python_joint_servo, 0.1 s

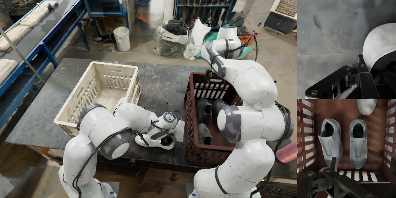R joints -17 14 12 -88 -9 91 1, 580 -398 372, -18 -11 -98, 8 99 -12, 88. L joints -45 22 -3 -133 15 159 -141, 365 -97 42, 12 -2 -99, -97 19 -12, 8. Camera -113 -7 1112, 61 3 -79, 2 -100 -2
right.servo_j([-0.289, 0.239, 0.202, -1.533, -0.162, 1.590, 0.009])
right.gripper.move(0.088)
left.servo_j([-0.784, 0.386, -0.054, -2.315, 0.260, 2.779, -2.462])
left.gripper.move(0.008)

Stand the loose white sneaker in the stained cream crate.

left.servo_j([-0.769, 0.315, -0.075, -2.331, 0.235, 2.725, -2.441])
left.gripper.move(0.000)
